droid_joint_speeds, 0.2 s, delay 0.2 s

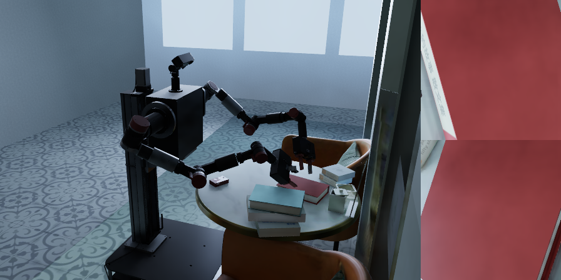R joints 150 -111 -105 -47 18 63 28, 627 79 101, 53 53 -66, 12 -82 -56, 70. L joints -137 -80 115 -66 -59 77 3, 660 215 95, 24 -65 -72, -47 -73 50, 70. Torso joints 456. Base. Head 0 52. Camera 873 -1632 909, -35 87 -34, 93 37 0

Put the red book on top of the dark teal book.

[-0.07, 0.00, -0.02, 0.08, 0.00, -0.15, -0.05, 0.00, 0.03, 0.00, 0.00, 0.08, 0.00, -0.09, 0.12, 0.00, 0.000, 0.000, 0.000, 0.00, 0.00, 0.00]
